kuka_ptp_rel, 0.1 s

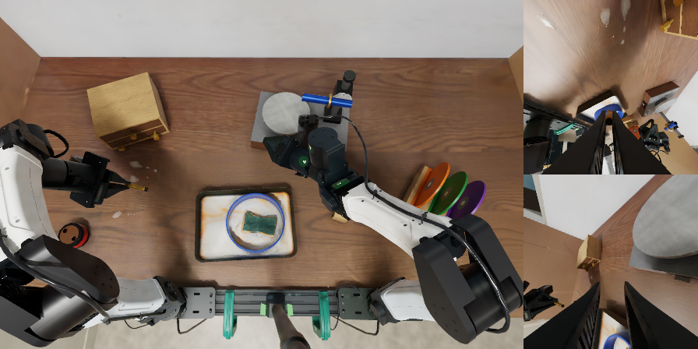R joints 29 95 44 24 -17 51, 376 14 146, 61 67 -43, 13 -62 -78, 32. L joints 35 95 81 -83 25 -30, 258 350 173, 16 -41 -90, 90 -31 30, 9. Camera 64 35 786, 34 0 -94, 0 -100 0

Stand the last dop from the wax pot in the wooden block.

R: PTP_REL {A1 1.89, A2 2.01, A3 -0.93, A4 7.03, A5 -1.63, A6 6.92}
R: GRIP(39.4)
L: PTP_REL {A1 -2.41, A2 1.46, A3 -1.70, A4 0.94, A5 5.35, A6 -2.07}
L: GRIP(0.0)
